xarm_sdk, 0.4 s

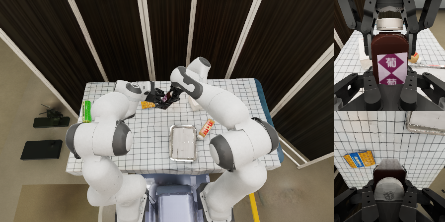R 520 -1 287, -2 51 -86, -100 -2 1, 46. L 519 14 244, 2 -85 -53, -100 -3 1, 46. Camera -118 13 1253, 49 1 -87, -3 -100 -2
right.set_servo_cartesian([519.9, -1.2, 287.5, 179.6, 30.9, -89.0])
right.set_gripper_position(456)
left.set_servo_cartesian([519.2, 13.6, 244.3, 179.2, -58.0, -87.8])
left.set_gripper_position(455)

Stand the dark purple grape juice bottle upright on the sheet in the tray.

right.set_servo_cartesian([521.9, 8.5, 295.1, 179.9, 8.2, -88.7])
right.set_gripper_position(57)
left.set_servo_cartesian([521.4, 8.3, 248.1, 179.9, -81.8, -88.8])
left.set_gripper_position(60)
